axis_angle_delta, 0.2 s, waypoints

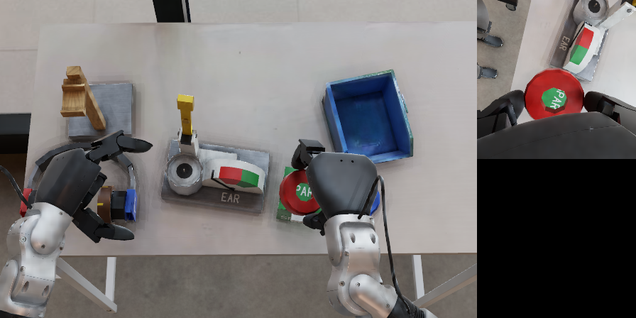R 317 -96 126, 14 43 -89, 96 18 23, 62, tips -28 49 130, -30 122 127, -56 47 56. L 306 122 179, -3 -83 -55, 94 -21 27, 96, tips 18 22 124, 18 136 129, 44 34 51. Camera 39 1 1029, 34 -1 -94, -3 -100 0

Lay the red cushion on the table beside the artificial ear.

right position: -0.7 0.5 3.0; rotation: 0.75 -0.62 0.23 12.8; gripper: 4.8; thumb: 0.0 0.0 0.0; index: 0.0 0.0 0.0
left position: -0.5 -3.4 1.3; rotation: -0.68 0.60 -0.41 11.0; gripper: 9.1; thumb: 0.0 0.1 0.0; index: 0.0 -0.1 0.0
